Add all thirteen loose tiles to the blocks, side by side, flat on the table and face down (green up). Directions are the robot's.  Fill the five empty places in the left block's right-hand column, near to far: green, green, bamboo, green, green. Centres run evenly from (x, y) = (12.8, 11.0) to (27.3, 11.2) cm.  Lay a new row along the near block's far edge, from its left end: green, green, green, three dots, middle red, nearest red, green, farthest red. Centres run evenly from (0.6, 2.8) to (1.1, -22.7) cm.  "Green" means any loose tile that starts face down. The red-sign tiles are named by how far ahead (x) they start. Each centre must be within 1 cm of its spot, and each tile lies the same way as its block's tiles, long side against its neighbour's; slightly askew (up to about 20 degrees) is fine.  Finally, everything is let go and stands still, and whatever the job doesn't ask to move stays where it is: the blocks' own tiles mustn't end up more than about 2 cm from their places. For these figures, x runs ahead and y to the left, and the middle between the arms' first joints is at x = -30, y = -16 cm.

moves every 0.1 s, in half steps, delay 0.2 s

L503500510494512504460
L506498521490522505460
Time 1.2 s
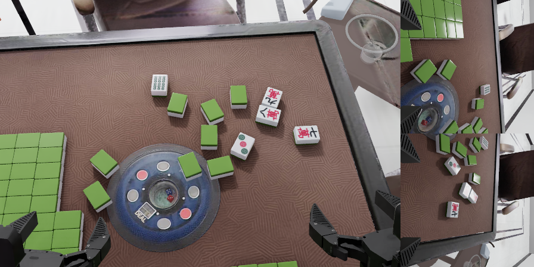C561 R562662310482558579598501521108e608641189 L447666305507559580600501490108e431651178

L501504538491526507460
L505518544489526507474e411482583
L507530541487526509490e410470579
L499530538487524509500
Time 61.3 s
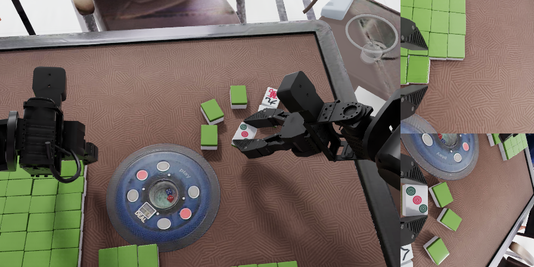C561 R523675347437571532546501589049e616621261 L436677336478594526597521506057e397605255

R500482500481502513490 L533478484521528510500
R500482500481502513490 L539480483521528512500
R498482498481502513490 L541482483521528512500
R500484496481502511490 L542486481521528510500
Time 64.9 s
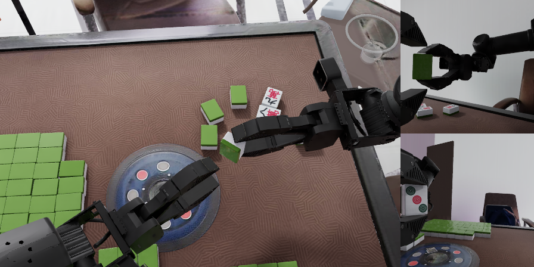C561 R515649328402502482502600504049e600616277 L510650318581497559502600502067e391606246

R498502494 L516500525
L509500517500500500485e510512507
Re510488503 L505500510500500500485e504510500
Re512484503 L502502504500500498460
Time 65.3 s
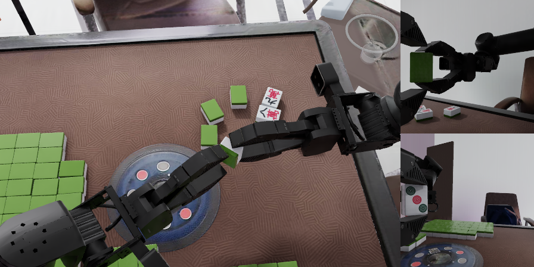C561 R514650327402502482502600504049e601617275 L514650323581497558501600503066e394607251

R504508496 L500504500500500500460
R502504498500500498514 L500502498500502500460
R502504498500500498510 L500502498500500500460
R506502504498500500520 L498502498500500500460
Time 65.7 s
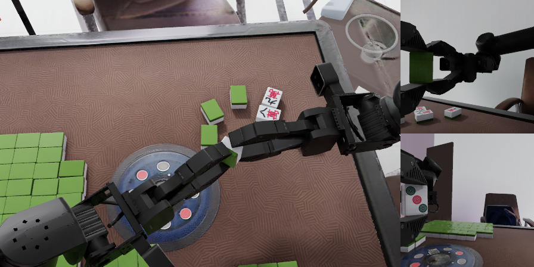C561 R514650327402502482501600504049e602615276 L515650324581497558502600503049e394608251

R511502511498500500515 L496502494
R516504521500500498510 L491502487
R520504530 L487502481
R518506531503508484495e507472511 L486506477486496503490
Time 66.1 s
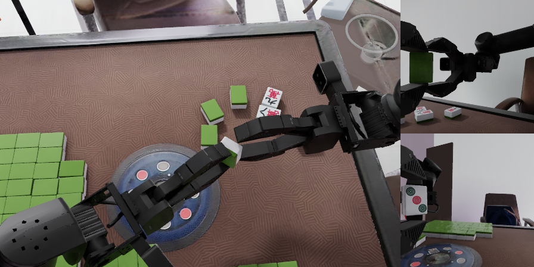C561 R516649328402502482501600503067e601613277 L514650323581497558501600503049e394608250

R516510529506514470494 L484508475471492506490
R531516535506516468495 L480508470467490508490
R531516540506518470500 L477508466469490508490
R529522540506518468500 L475512466469490508490
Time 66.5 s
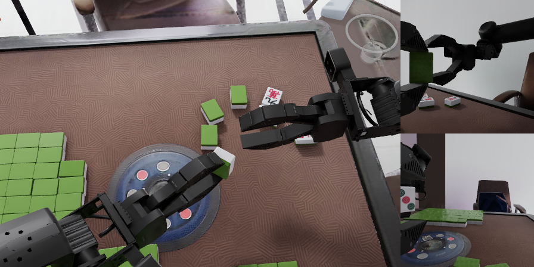C561 R519651335402516489516599506065e603609278 L511652319579508561498599489049e390606245

R529524540506518468500 L474514468469488508490
R525528538506516470500 L476514468469488506490
R525530536506516470500 L477516466469490506490
R525530536506518468500 L474518470469490508490
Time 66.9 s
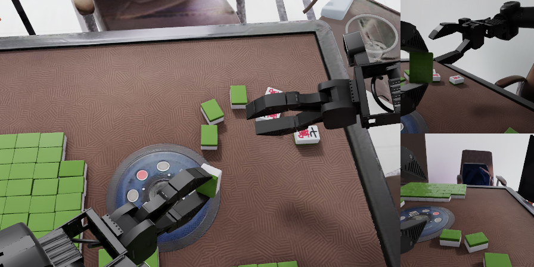C561 R525656344408539503539592507064e609608275 L505656312572529563493594465049e386602239

R525532536506516468500 L474518472469490508490
R523534534506516468500 L476518472469490508490
R523534534506516468500 L476520472469488508490
R522536530506516470500 L478520474469488508490
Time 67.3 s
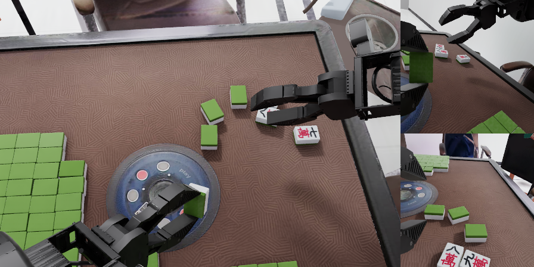C561 R531662353421559517561579505064e613607273 L499662306565548559492582443049e384600235

R522540532506516468500 L478522474469490508490
R518538525504516468500 L478524476471490508490e500504500
R514536523506516468500 L478526476469490508490e502506504
R509530517506514468500 L484522479467488508490
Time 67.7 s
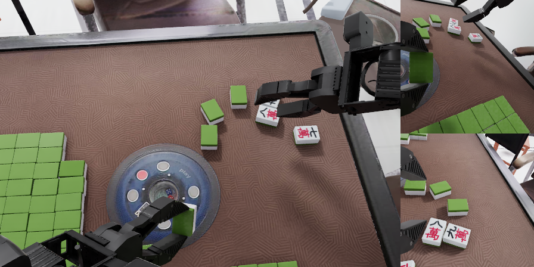C561 R536669361440575530578563499064e613607272 L494667300556565551492565425049e383598235

R507530511504514468500 L487516487469488508490
R501524508506516468500 L493508491471490508490
R502522506506516468500 L492504497471490508490
R496520502506514468500 L496504502471490508490
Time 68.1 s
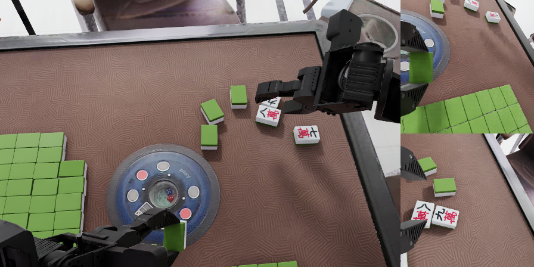C561 R540674366464585540590542491064e610609274 L490673294548579537496544410049e385599239

R498518502506514468500 L494508504471488510490
R494516498506512472500 L496508504473490508490
R496516500504512474500 L498508506475490506490
R496514498504510480500 L498508506482492505490
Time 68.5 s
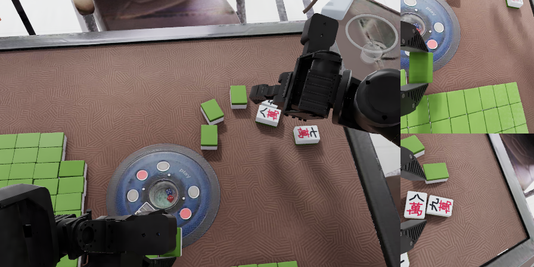C561 R541677368490588547596521481064e604612276 L489675293540589521501522403049e390598247

R498510500504510480500e465518507 L500508504482494505490
R502510500504512478500 L498510502477492506490
R494514498504510480500 L500510506479492506490e526514528
R498512498501504488500 L500504506492496503490e513512513
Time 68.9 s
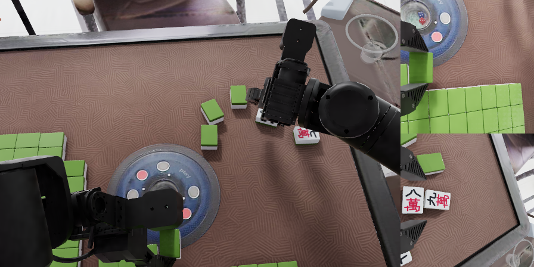C561 R542678368509586550596506473064e597614278 L488677292536593508505506400049e394599254

R498508498
R504502500
R502504500
R502504500
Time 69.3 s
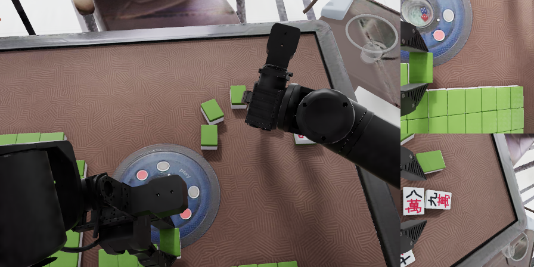C561 R541679368516585550595500470064e593616279 L489678293534594503508500400049e397600257

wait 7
R500508498 L498518500
R500516498 L496538498
R500520498 L488542495
R500520498 L484536495
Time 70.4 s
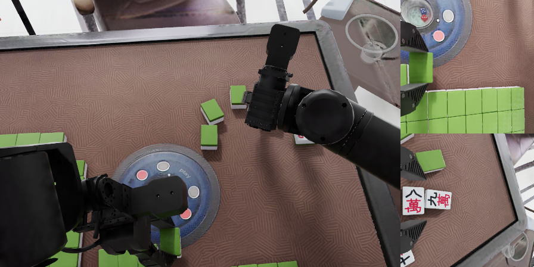C561 R541680368516585551595500470064e593616279 L488680293534594504508501400049e397601256

R500516498 L488526497
R502516498 L494518496
R502516498 L498510498498500500514
R500518498 L498506500498500500508
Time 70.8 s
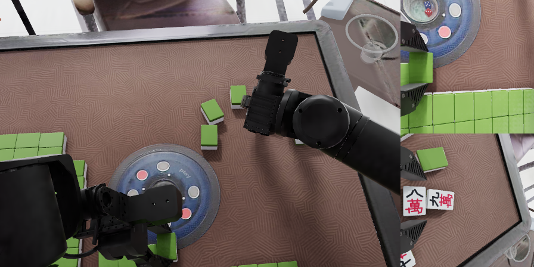C561 R541683368516585551596500470064e592617279 L486686293534594503508501400049e396603255

R500514498500500500488 L498500500482500499507
R500510498500500500488 L498496500464500497500
R502506498500500500460 L510492507462498497500
R502504498500502500460 L520490506462498497500
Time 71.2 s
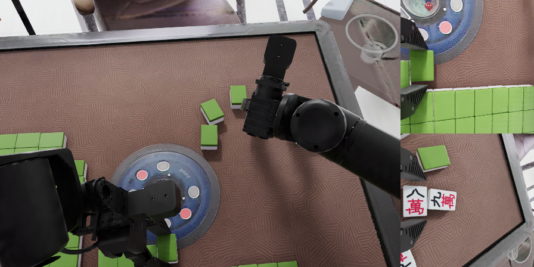C561 R541686368516585551596500471059e592618279 L486686291535594494507490401056e397603256

R502502500500502500460 L517494493478500498500
R502500498500500500460e506490504 L505500486
R502494498500500500460e508486505 L500502476
R502486498 L502502478e495514490
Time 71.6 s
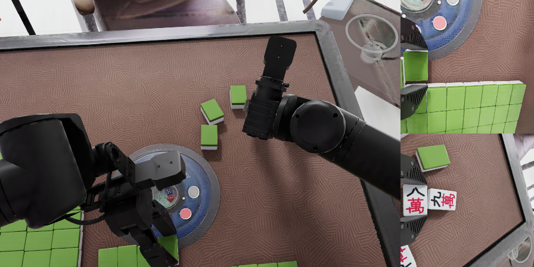C561 R541686368516585551595500470049e592618279 L489684291537590475508471405056e403603262

R500472500 L501498488e498510494
R500466502 L502492494
R500472504 L500494498
R502468502 L500472504510500501500
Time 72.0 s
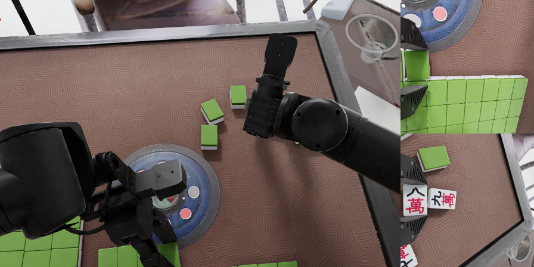C561 R541682367516585550595499470049e593615279 L489684288536590475508471405056e401604261

R502458500 L497452508520500504500
R502466504 L501462510516500501500
R500484504 L502486502
hold
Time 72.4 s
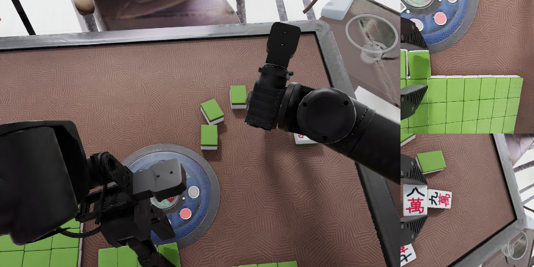C561 R541677367516585550595499470049e594614280 L489679289536592483508478403056e400602260

hold
hold
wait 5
R498492498497494514490 L502494504512506495511
R496484496494486526490 L502486506527512488511
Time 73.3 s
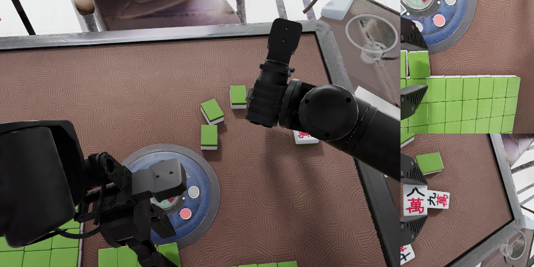C561 R541676367516585551595500470049e596613280 L489678289536592484508480402056e398601258

R501476490496486528490 L504478504533514486509
R495474482496486530490 L508476505531514486500
R490476475494486530490 L513474509531514486500
R492478473494486530490 L511478513531514486500
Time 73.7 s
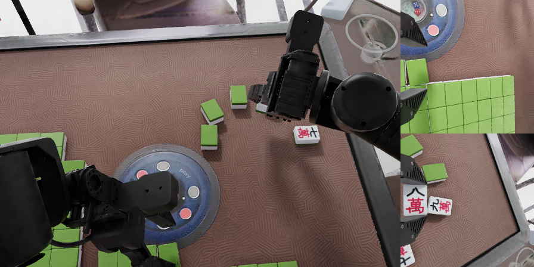C561 R539672366496587548596516479049e603611277 L490674291542591499500499400066e393600252

R488480473494484530490 L511478513533514486500
R492482473494486528490 L511482513531512486500
R490482473494486530490 L513482513531514486500
R488484471494486530490 L513482515531514486500
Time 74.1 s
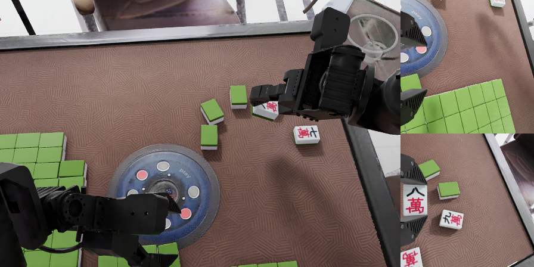C561 R536667360471586542592537489049e612609272 L492669295552584517492524403067e388599244

R490486471494486528490 L513484515529514486500
R490488471492486529490 L513484515531514486500
R492488471492486529490 L509486519531512486500
R492488473494486528490 L509488517529512488500
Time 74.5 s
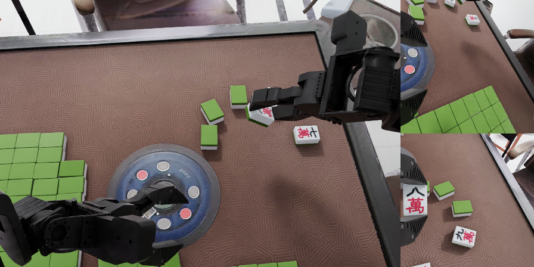C561 R531662353445577533581559498049e618608268 L496663300564570532485551415067e384599236

R490488473494486528490e505512488 L511490519529512488500
R488488471492488529490e501516492 L512488521531512486500
R486490471492488529490 L510490521531512486500
R484490471492486529490 L508490521531512488500
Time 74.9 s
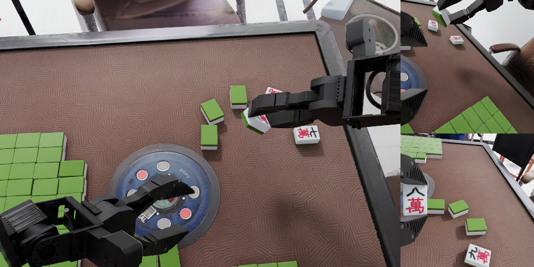C561 R529659348429566524569572503049e620608266 L498659304572557539484569429067e383600233

R486492473492486529490 L510490521531512488500e506524502
R486492473494486530490 L514490521529512486500e509526509
R484492471494486530490 L516490523529512486500
R482492471492486529490 L514490523531514488500
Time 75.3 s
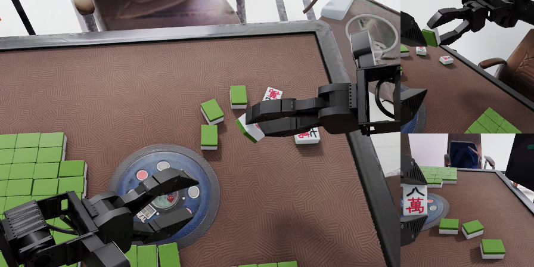C561 R525655341414549512550586506049e618610266 L501656308581539544486585450067e384603233

R482492471492484527490 L514490523531514486500
R482492473492484527490 L514490525531512486500
R480488474494486530490 L516492523531512488500
R478490474494486530490 L518492523533512488500
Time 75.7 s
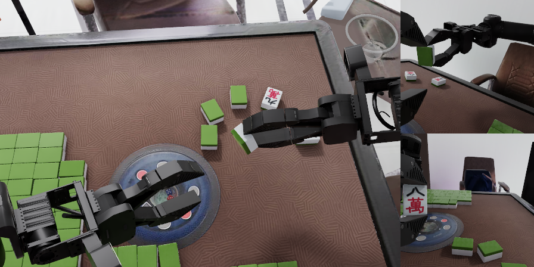C561 R522653334405530499530595506049e614613269 L504652313588519543492596473067e387607238

R478494474492486529490 L520494524533512486500
R476496476492486529490 L520496524531512486500
R477500480495492516490 L524500526517508493500
R479506482 L528504528
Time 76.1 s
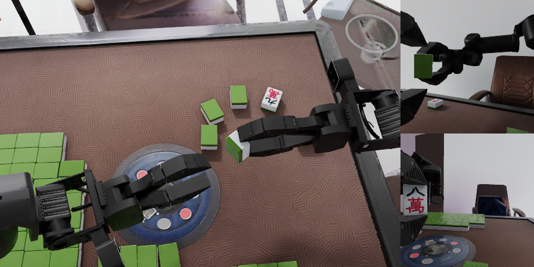C561 R518650329401507488507600504049e607615273 L508650317593500537501600498067e392612245

R489502489 L526498522
R496502494e510490501 L523498520e517514513
Re510484503 L515500515500500502485e512512507
R502506496 L510502507500500500485
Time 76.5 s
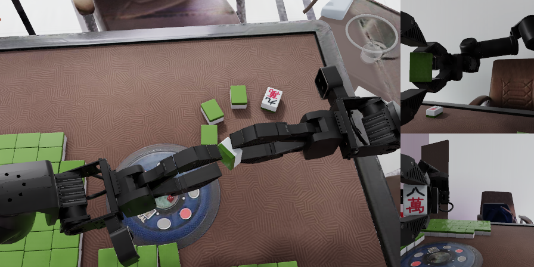C561 R514650326401503486502600503049e605617273 L513650322594497535503600502067e397615250

R500504498 L504502502500500500460
L504500500500500500460
R498500500500500500514 L502500500500500500460
R500500500500500500510 L502500500500500500460
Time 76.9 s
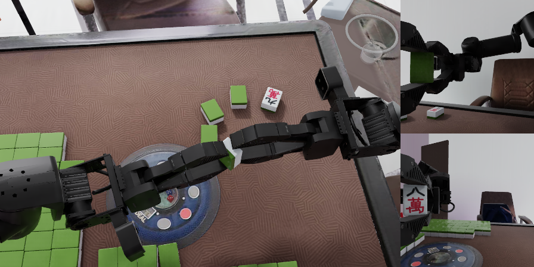C561 R515650326401503486503600503049e606615273 L514650324594497535503600502048e399616251

R506500504500500502521 L500500498500500500460
R511502509500500500515 L498500496
R519506515500500498510e491476517 L491500491
R524502522e486470523 L485500487
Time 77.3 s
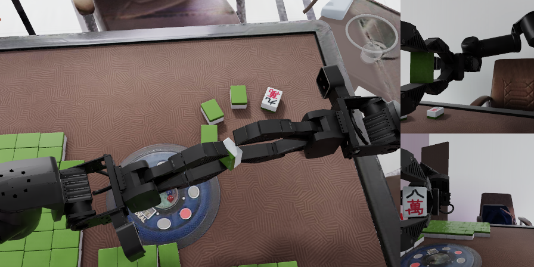C561 R516649327401502486502600503063e606614274 L514650323593497535503600502049e398616250

R532512525507506485495 L483504485487494507490
R528512524514514475494 L485506483473488512490
R540510525518516475495 L484506473471488512490
R548520524518516473500 L485510465471488512490
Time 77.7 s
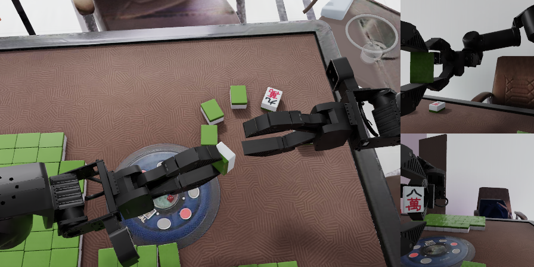C561 R520651332401510489509599507067e607610275 L511651322592503539499600495049e395614247

R548524526516516473500 L485516463469486512490
R548524524516516473500 L487518461469488512490
R546528524518516473500 L489520461469488514490
R546528524518516473500 L489520463469486514490
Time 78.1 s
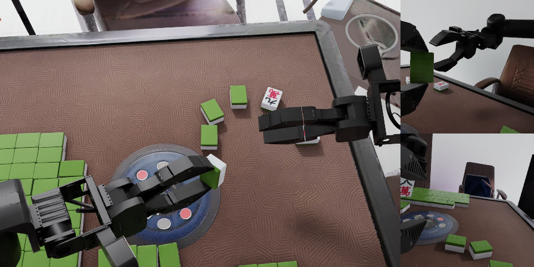C561 R530654338405530504530594517064e619608267 L507654316586521546492596472049e389610239

R546532522516516473500 L491520461469486512490
R547530520516514475500 L491522463469488512490
R545534519516514473500 L491524463469488512490
R545536519516516471500 L490522467471486512490
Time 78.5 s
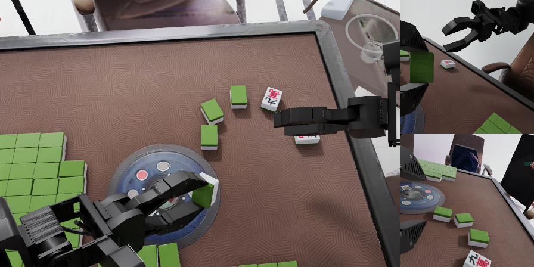C561 R540660344414547520551583524064e626605260 L503659309578540548488585449049e385607234

R543536517516516473500 L492522469471486514490
R545538517516516473500 L492520469471488514490
R539538515516514473500 L496520470471488512490
R531536512516514473500e510512475 L496522472471488512490e511516515
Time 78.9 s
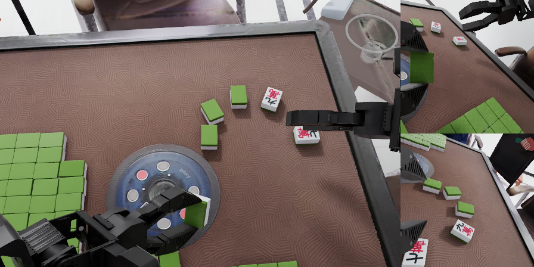C561 R549666350429559537570567526064e631604254 L500666303567559545487569429049e385606233

R524532506516514473500e508514477 L500518476471488512490e516520523
R516526501516516473500 L502516480469486510490
R512522501516516473500 L503508486471486510490
R506520496516514475500 L500502494471486512490
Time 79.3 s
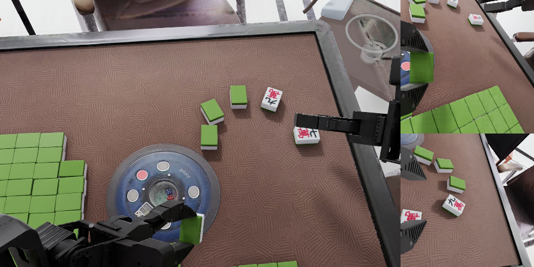C561 R557672354448566553585547524064e633605250 L498672297557574536490549413049e387608237

R504522494516514473500 L502502496471488512490
R500524494514512475500 L502504500473488512490
R493518491507506486500 L502502504485492507490
R494514494507506486500 L504500506488492505490
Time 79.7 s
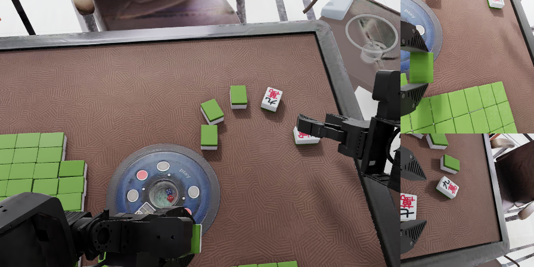C561 R560675356469567568595526518064e633608248 L497675294546586522496527404049e393611246

R502512498511510481500 L500508500479490508490
R492516493509508485500 L504504502481492509490
R492518493509508485500 L502506504481490509490
R496516496512512479500 L502508502477488508490
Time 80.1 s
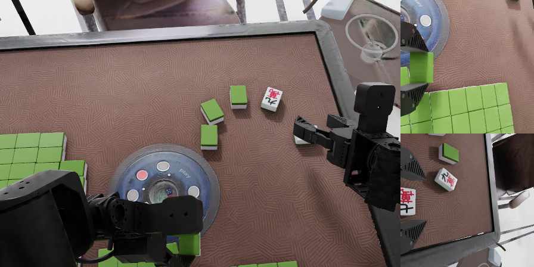C561 R561676356482564575598512513064e631612249 L497676293540591513502513401049e399613254

R492516493509508485500 L504506504481490507490
R488512493 L504500506492496503490
R496510496 L504496504
R498506496
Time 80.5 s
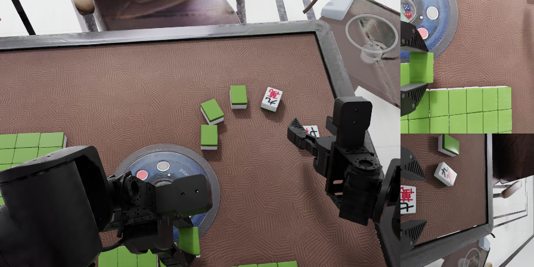C561 R561678356494560580600500507064e627617251 L497678293534594503508500400049e405615259

R500506496
R500506496
R500506496
R500506496
R500506498
R498504498
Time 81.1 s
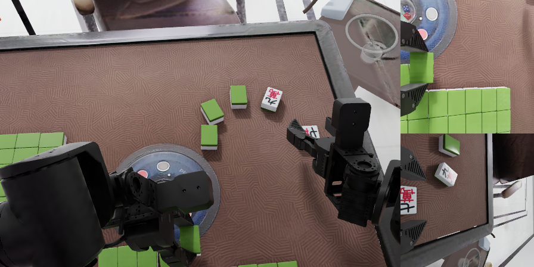C561 R561678356494560580600500507064e627617251 L497678294534594502508500400049e406614260

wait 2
R500512500 L496520498
R500520500500502500500 L494540498
R500522498 L484544497
R498520498 L482536497
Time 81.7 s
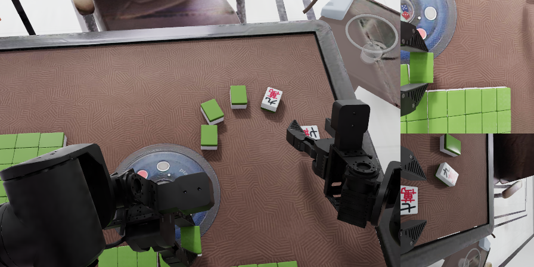C561 R561679356495560580600500507064e627617251 L497680294534594503508500400049e405615259

R500516500 L486526499
R500516498 L494518500
R500516500 L496510502502500500514
R498520500 L496504502502500500508e494488502
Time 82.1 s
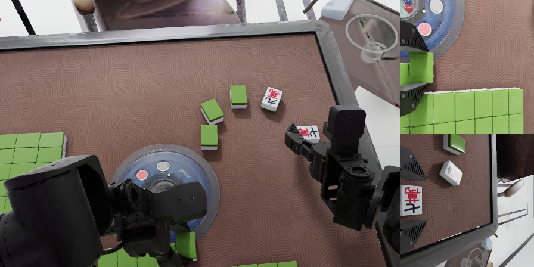C561 R561682355495560580600500506064e626619251 L495686293534594502508499400049e404616257

R498514500498500500488 L496498500484498499507e503478516
R500510498498500500488 L496492506466498497500
R500504500500500500460 L509490511462498497500
R500502500500500500460 L522490506462498497500
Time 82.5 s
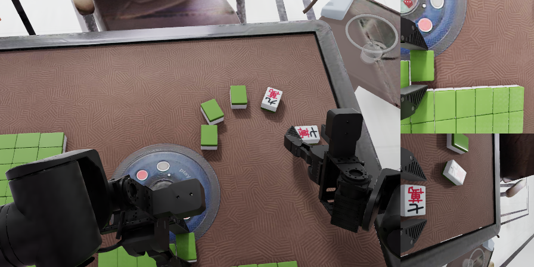C561 R561685355495560580600500506059e625620251 L495686292535594494507490401056e404614259

R500502500500500500460 L517494493480500498500
R500502500500500500460 L503500486
R500494500500500500460 L500502476
R500488500 L500500478
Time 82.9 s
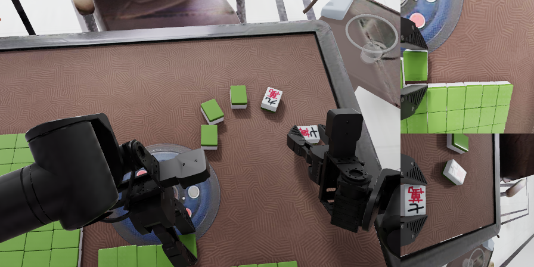C561 R561685355495560580600500506049e625620251 L498685292536590475507471405056e410612265

R500474500 L501496490
R500462504 L500492498
R500470506 L498494502
R500466504 L500472506510500501500
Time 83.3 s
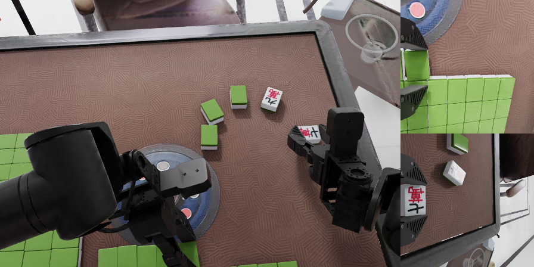C561 R561683355495560580600500506049e626619251 L498684288536590475507471405056e409613264

R502458502 L499452510520500502500
R502464506 L501462510516500499500
R502482506 L500486504e492484501
R500496502 Le496488502
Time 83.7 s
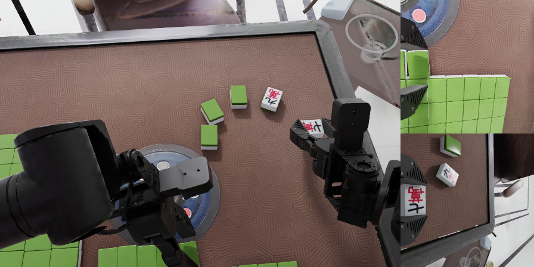C561 R561676355495560580600500506049e627617251 L498679289535592482507478403056e408611264

R500496502 L496500506
R500496502 L496502502
R500496502 L496502502
R500496502
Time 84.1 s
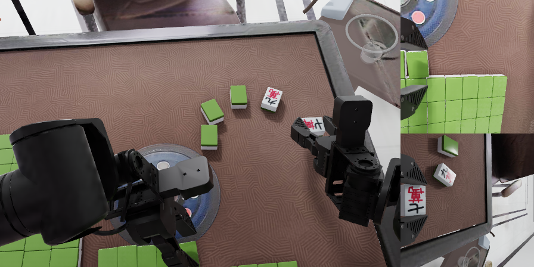C561 R561675355495560580600500506049e627616251 L498678289536592483507479402056e407609264

R500496502
hold
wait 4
R496492500493496514490 L502490504512506495511
R492484499488492529490 L501480508527512490511
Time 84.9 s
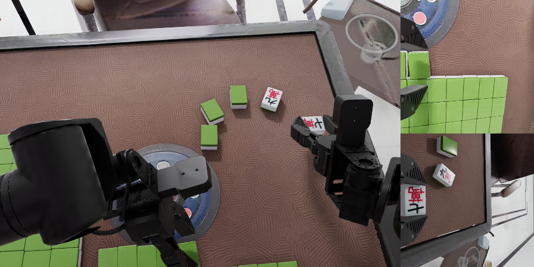C561 R561675355495560580600500506049e628615251 L498678290536592483508479402056e406609263

R490470501489492533490 L501474514531516488509
R482470499487492533490 L503470518531516486500
R474474496488490531490 L502470522531516486500
R476474498490492531490 L502472526531516488500
